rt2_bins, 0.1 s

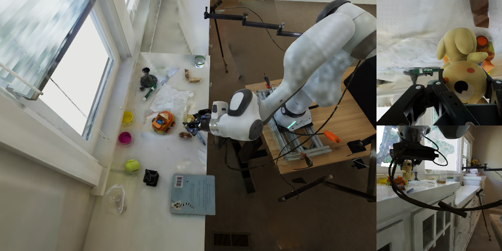R 610 44 108, 53 -56 -63, 73 68 1, 46. Camera 701 471 914, -9 -44 -89, -98 20 0

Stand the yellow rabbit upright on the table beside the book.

0 130 139 128 128 127 138 240
